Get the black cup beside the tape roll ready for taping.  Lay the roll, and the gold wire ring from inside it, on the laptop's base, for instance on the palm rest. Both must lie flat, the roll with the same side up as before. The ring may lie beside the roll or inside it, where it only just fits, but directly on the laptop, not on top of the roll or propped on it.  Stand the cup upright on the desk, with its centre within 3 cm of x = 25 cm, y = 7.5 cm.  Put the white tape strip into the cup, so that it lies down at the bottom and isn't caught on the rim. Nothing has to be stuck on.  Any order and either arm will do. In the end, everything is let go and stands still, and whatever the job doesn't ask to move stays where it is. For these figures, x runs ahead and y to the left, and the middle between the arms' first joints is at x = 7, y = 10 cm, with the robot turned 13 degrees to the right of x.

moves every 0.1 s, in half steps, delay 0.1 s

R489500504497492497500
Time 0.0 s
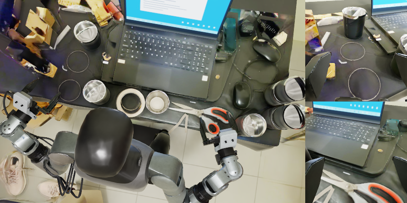C584 R553717263478527594598504521082e525718191 L414720285551528581585497448082e418727220

R478502509494484496500
R459502515491472490500
R445504520490464488500
R438506522488458487500
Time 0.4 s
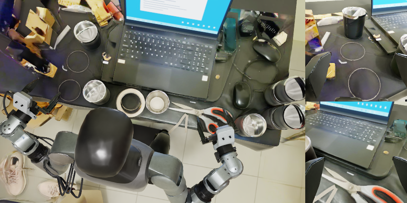C584 R549717265470531590595502531082e528716192 L414720285551528581585497448082e418727220

R434506523486456488500
R433506521486456488500e550470513
R433508521486456488500e552468519
R433506521486456490500
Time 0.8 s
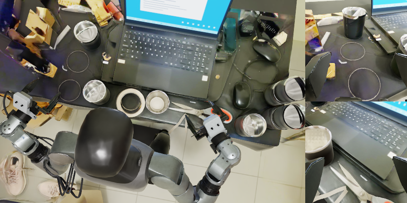C584 R537718270451542577584498554082e535713195 L414720285551528581585497448082e418727220

R431504522486456490500
R435506519486458490500
R435508519484458490500
R436510516484458488500
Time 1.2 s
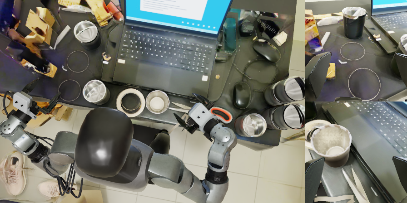C584 R527718274438551560568496573082e544708201 L414720285551528581585497448082e418727220

R435510514483458487500
R438514509482462485495
R439516505483464480495
R439520499484466476492e523450577
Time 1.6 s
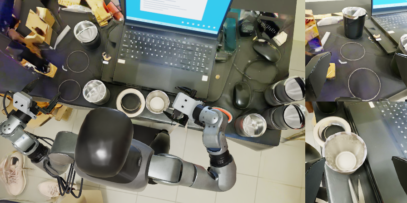C584 R513719278431562537544496590079e552702216 L414720285551528581585497448082e418727220

R439520492483466474495e514450584
R441524485484470469490
R441526481483472468492
R446530475484474463488
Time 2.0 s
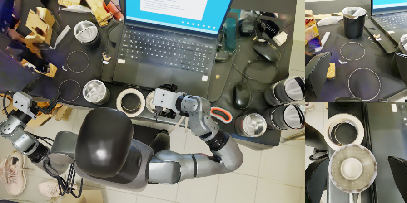C584 R501720279436575519523495597068e553695232 L414720285551528581585497448082e418727220

R450532474485476461492
R456532474487478458488
R459530477488480457491e423466613
R462530481490480457488e419444593
